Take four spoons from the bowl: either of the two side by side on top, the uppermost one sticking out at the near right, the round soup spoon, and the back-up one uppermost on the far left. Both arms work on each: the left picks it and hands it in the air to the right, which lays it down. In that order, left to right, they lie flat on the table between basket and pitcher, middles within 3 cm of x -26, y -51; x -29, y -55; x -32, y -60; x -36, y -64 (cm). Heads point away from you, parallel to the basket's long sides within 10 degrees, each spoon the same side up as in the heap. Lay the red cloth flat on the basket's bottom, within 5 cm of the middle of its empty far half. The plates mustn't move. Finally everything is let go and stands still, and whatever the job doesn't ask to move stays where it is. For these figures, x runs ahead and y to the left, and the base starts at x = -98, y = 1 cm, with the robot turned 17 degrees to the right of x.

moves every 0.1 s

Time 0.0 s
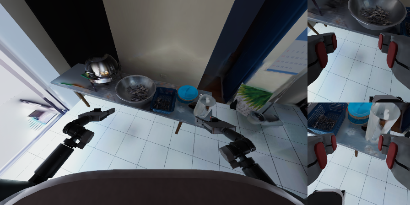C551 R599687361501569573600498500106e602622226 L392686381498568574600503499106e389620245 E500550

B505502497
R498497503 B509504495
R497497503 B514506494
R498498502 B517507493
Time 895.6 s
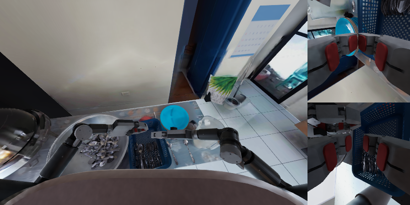C551 R498668317427564524568571519034e609620245 L484680336574561530439579491010e396621246 E500550

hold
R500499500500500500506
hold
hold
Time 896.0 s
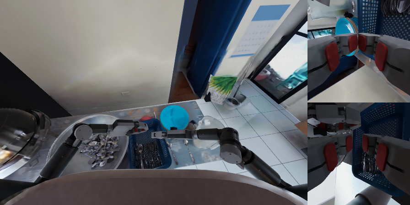C551 R498668317427564524568571519033e609620245 L484680336574561530439579491010e396621246 E500550

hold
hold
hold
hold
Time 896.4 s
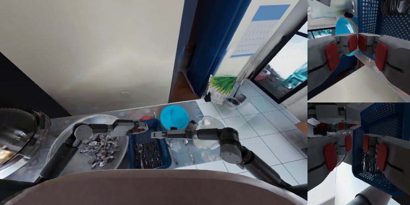C551 R498668317427564524568571519035e609620245 L484680336574561530439579491010e396621246 E500550

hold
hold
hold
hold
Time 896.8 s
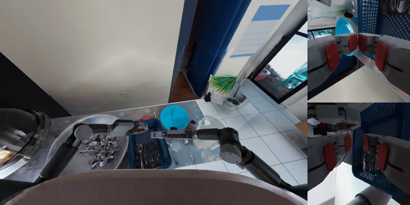C551 R498668317427564524568571519036e609620245 L484680336574561530439579491010e396621246 E500550

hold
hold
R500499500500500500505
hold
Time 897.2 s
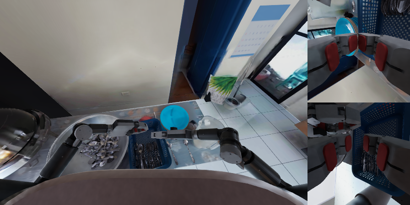C551 R498668317427564524568571519035e609620245 L484680336574561530439579491010e396621246 E500550

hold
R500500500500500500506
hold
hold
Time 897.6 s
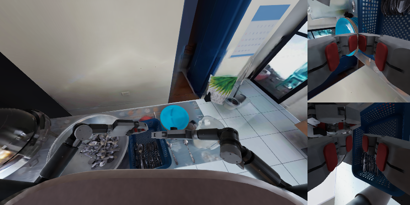C551 R498668317427564524568571519032e609620245 L484680336574561530439579491010e396621246 E500550

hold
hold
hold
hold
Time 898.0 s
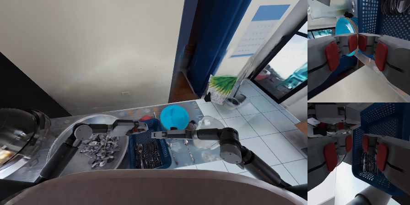C551 R498668317427564524568571519034e609620245 L484680336574561530439579491010e396621246 E500550

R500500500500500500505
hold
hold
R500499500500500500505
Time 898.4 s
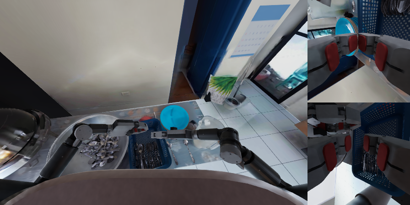C551 R498668317427564524568571519036e609620245 L484680336574561530439579491010e396621246 E500550

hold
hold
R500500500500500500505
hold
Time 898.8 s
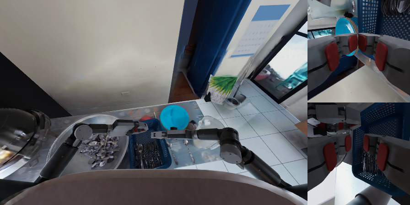C551 R498668317427564524568571519036e609620245 L484680336574561530439579491010e396621246 E500550

hold
R500499500500500500505
hold
hold
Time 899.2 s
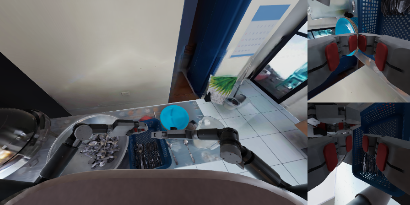C551 R498668317427564524568571519031e609620245 L484680336574561530439579491010e396621246 E500550

hold
hold
hold
hold
